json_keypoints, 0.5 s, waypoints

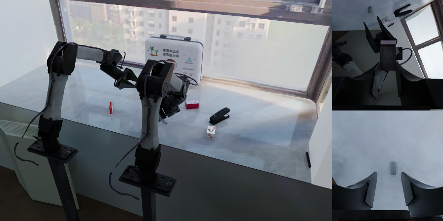R 364 -149 45, 31 62 -72, 89 -46 -2, 54. L 407 15 173, 8 -86 -51, 87 -19 45, 33. Camera -645 -562 794, 78 31 -55, 37 -93 0
{"right": {"points": [327.1, -223.7, 131.6, 331.5, -132.0, 45.9, 397.2, -166.1, 44.7]}, "left": {"points": [397.9, 118.4, 233.7, 430.0, 10.4, 184.7, 384.3, 20.4, 160.8]}}

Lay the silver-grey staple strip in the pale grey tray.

{"right": {"points": [338.3, -224.7, 109.9, 343.8, -132.5, 24.7, 409.5, -167.6, 23.6]}, "left": {"points": [397.9, 118.4, 233.7, 429.2, 10.5, 184.3, 385.0, 20.2, 161.3]}}
